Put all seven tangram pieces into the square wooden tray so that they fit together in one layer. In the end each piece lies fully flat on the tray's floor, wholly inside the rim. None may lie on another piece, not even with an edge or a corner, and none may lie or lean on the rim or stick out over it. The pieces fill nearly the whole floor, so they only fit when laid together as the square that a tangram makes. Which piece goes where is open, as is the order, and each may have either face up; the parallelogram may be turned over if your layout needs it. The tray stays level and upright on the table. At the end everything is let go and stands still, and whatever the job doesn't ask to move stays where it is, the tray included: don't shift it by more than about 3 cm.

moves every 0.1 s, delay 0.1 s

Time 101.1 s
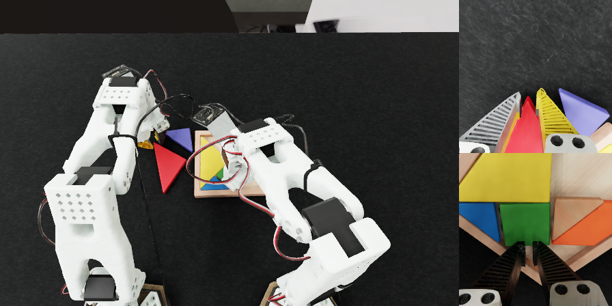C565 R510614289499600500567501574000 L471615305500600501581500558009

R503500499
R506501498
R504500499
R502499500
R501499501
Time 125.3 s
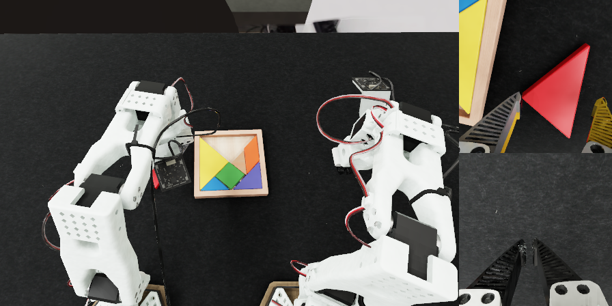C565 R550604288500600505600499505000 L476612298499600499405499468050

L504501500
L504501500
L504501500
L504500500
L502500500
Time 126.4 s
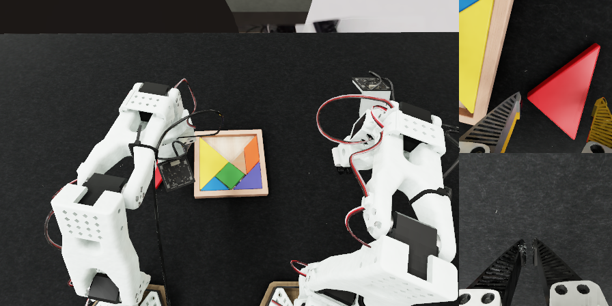C565 R550604288500600505600499505000 L477614298500600501406500467050

L499508498
L499505498
L499503499
L500502499
hold
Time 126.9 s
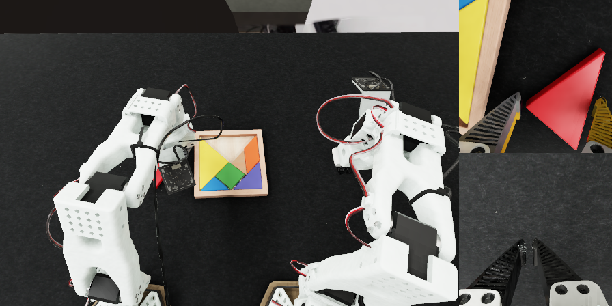C565 R550604288500600505600499505000 L477616298500600501406500467050

hold
hold
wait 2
L500500500500500500482
L500500500499500500482
L500501500499500500487
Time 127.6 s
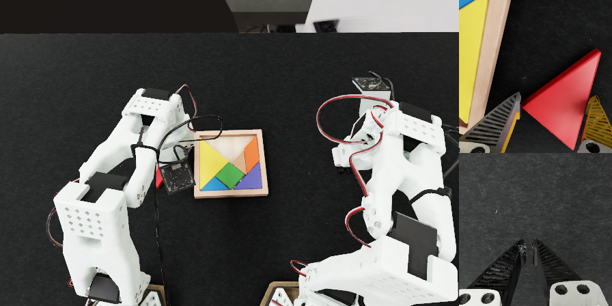C565 R550604288500600505600499505000 L477616298500600501406500467046

L500501499500500500488
L500501498499500500488
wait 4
L500497501
L500493502501500500490
L500492502
L500490502
L506486504502514500490
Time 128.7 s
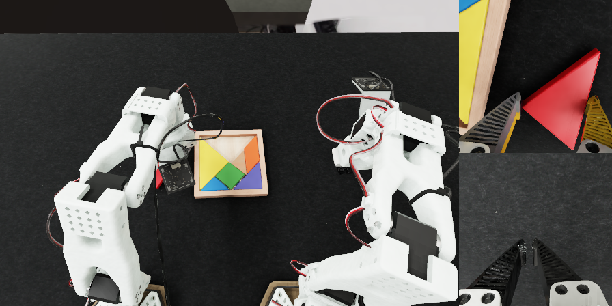C565 R550604288500600505600499505000 L476615298499600499406499467046

L511482505502528500490
L517485506502540500490
L521491506501547500490
L523493505501549500490
L524494504501548500490
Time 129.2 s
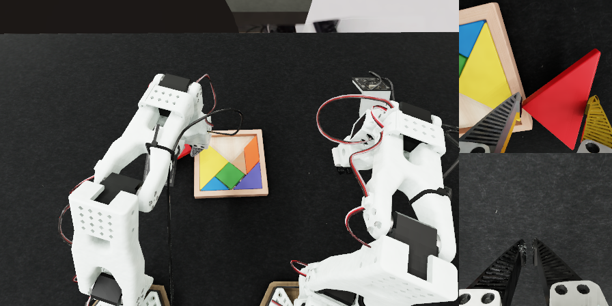C565 R550604288500600505600499505000 L484610299499600500404499529046

L525495503501548500490
L526496502501548500490
L527498499501548499490
L528500498501549499490
L521506498501536499490
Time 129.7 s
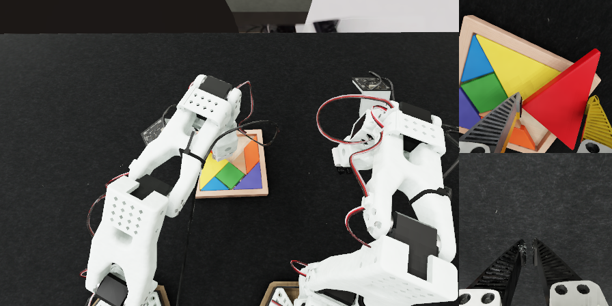C565 R550604288500600505600499505000 L498609299499600499466500594046

L514511499502523499490
L507506501501511499490
L502501500
L500498501
L501497502
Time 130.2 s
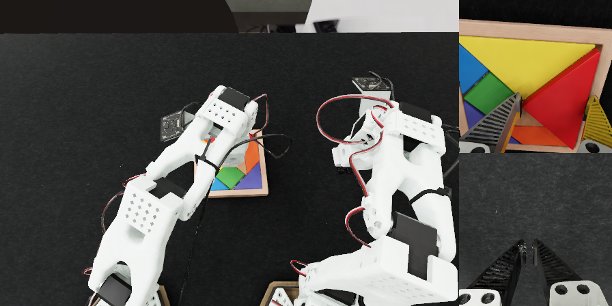C565 R550604288500600505600499505000 L502613298499600499494501600046

L501497501
L501497502
hold
hold
L498500502501499499490
L496501504502499499490
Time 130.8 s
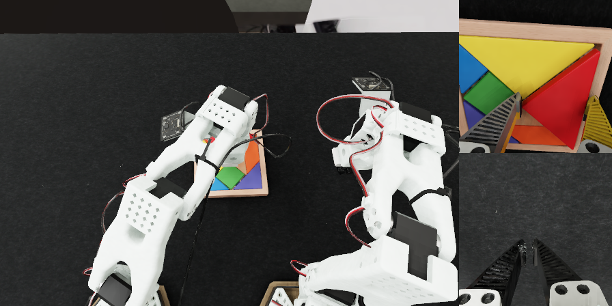C565 R550604288500600505600499505000 L502613299499600499494500600046

L494500504
L496501501
hold
L498501501
hold
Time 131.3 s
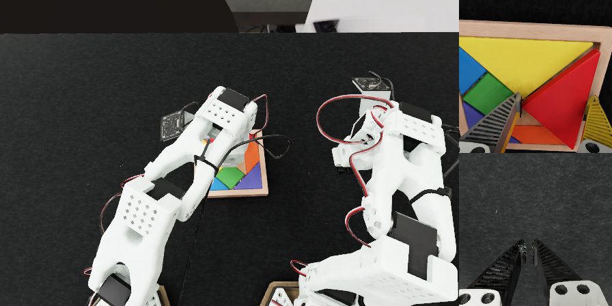C565 R550604288500600505600499505000 L502613299500600500495500600046

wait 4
L498500500500497500490
L498500500500496500490
hold
hold
hold
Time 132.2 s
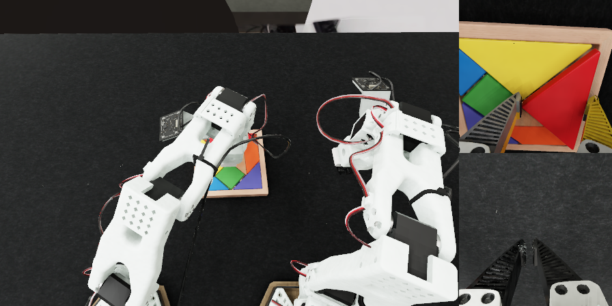C565 R550604288500600505600499505000 L502613299500600501495499600046

hold
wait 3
L500500501500500500514
L500500500500500500505
hold
hold
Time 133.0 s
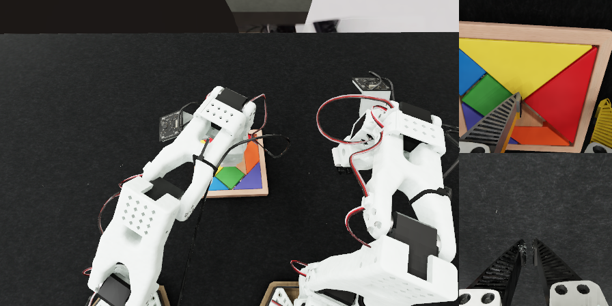C565 R550604288500600505600499505000 L502613299500600501494499600052

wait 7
L500498500
L500496499
L499494499
L500492500
L484485500499494501500
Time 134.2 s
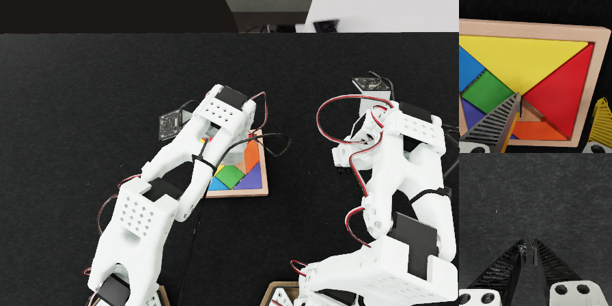C565 R550604288500600505600499505000 L502612299500600501494499600051

L468479501499488500500
L454481499501482499500
L447486496502479499500
L446491491502477499500
L448494486502477499500
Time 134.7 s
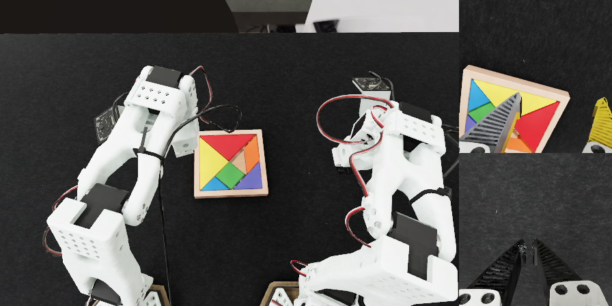C565 R550604288500600505600499505000 L481602298500600503465497594051

L463504487501483500500
L478513490500489500500
L491510493499495500500
L497502498
hold
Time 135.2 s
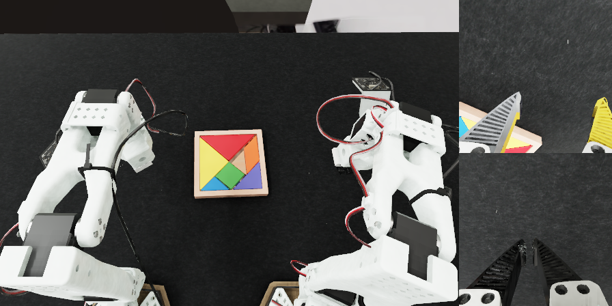C565 R550604288500600505600499505000 L467605294500600504444496583051

hold
hold
hold
hold
hold
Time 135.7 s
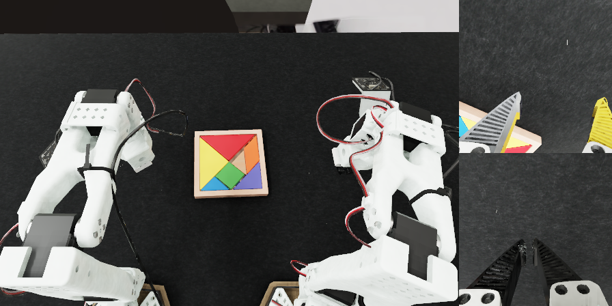C565 R550604288500600505600499505000 L467604294500600505444496583051

hold
hold
hold
hold
hold
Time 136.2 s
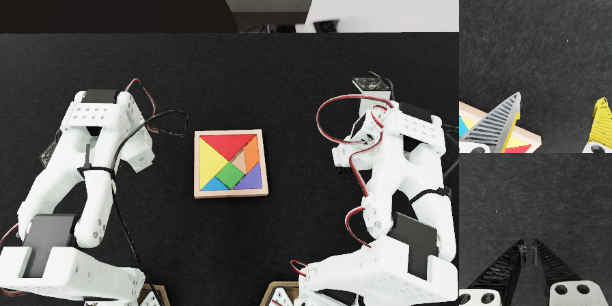C565 R550604288500600505600499505000 L467604294500600505444496583051

hold
